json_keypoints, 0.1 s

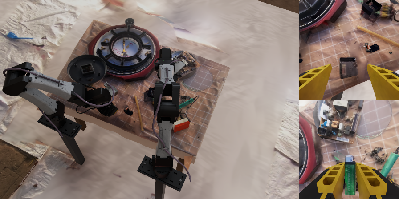R 431 -119 100, 43 -2 -90, -25 -96 -10, 21. L 187 102 68, 59 -15 -80, -34 -94 -7, 79. Camera -401 -417 1281, 48 24 -84, 45 -90 0
{"right": {"points": [379.4, -117.1, 208.4, 436.5, -99.4, 102.3, 426.0, -139.3, 98.1]}, "left": {"points": [116.8, 119.6, 163.7, 170.6, 55.4, 64.5, 203.8, 148.4, 71.8]}}

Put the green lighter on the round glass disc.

{"right": {"points": [437.8, -174.9, 211.6, 490.7, -176.3, 103.4, 484.1, -195.1, 102.3]}, "left": {"points": [115.9, 121.0, 156.4, 172.6, 59.1, 57.6, 203.5, 151.8, 66.0]}}
